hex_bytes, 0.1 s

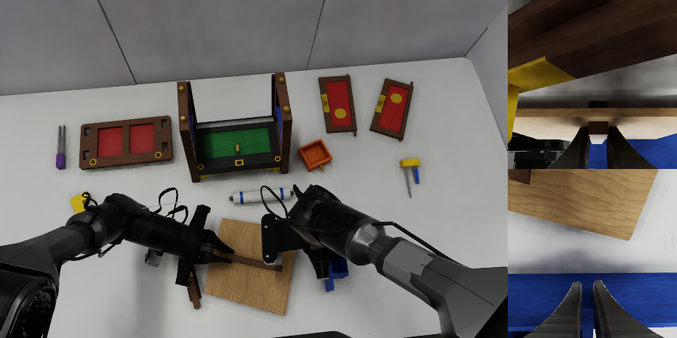R 122 710 139, 17 98 1, -5 0 100, 8. L -53 731 118, 75 65 -16, 22 -1 98, 12. Camera 760, 0 93 37, 100 -1 0

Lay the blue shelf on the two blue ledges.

7F280278C800800800FFF800800800800800800FFF
